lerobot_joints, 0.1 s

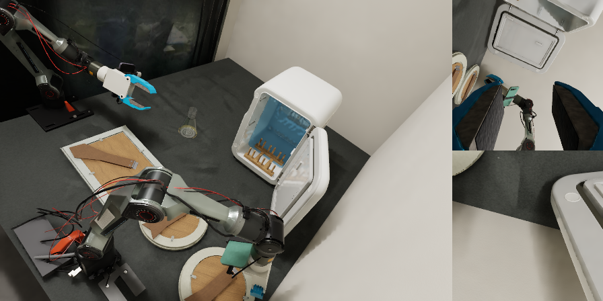R joints -56 110 -92 2 68 -32, 359 -643 88, 27 -19 -95, 76 64 8, 24. L joints 52 64 -20 51 -53 -15, 277 60 227, 54 -84 -1, 36 22 91, 49. Camera -44 -707 863, 52 50 -69, 83 -50 27
{"right_j1.pos": -55.5, "right_j2.pos": 109.7, "right_j3.pos": -91.6, "right_j4.pos": 1.6, "right_j5.pos": 67.6, "right_j6.pos": -32.3, "right_grip.pos": 16, "left_j1.pos": 52.1, "left_j2.pos": 64.4, "left_j3.pos": -20.0, "left_j4.pos": 50.8, "left_j5.pos": -52.6, "left_j6.pos": -14.9, "left_grip.pos": 31}

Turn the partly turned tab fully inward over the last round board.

{"right_j1.pos": -57.8, "right_j2.pos": 112.4, "right_j3.pos": -90.6, "right_j4.pos": 1.7, "right_j5.pos": 67.3, "right_j6.pos": -34.7, "right_grip.pos": 16, "left_j1.pos": 52.1, "left_j2.pos": 64.4, "left_j3.pos": -20.0, "left_j4.pos": 50.8, "left_j5.pos": -52.6, "left_j6.pos": -14.9, "left_grip.pos": 31}
